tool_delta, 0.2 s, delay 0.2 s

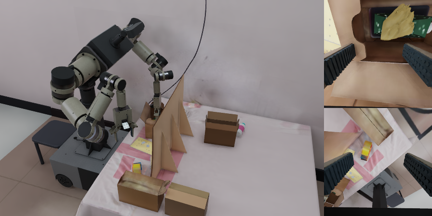R -191 943 1106, -2 100 -1, -90 -2 -44, 76. L -26 1186 1608, 3 100 -9, 15 9 98, 71. Camera 1325, 0 56 83, 100 0 0

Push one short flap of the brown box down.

L502511518500500500499
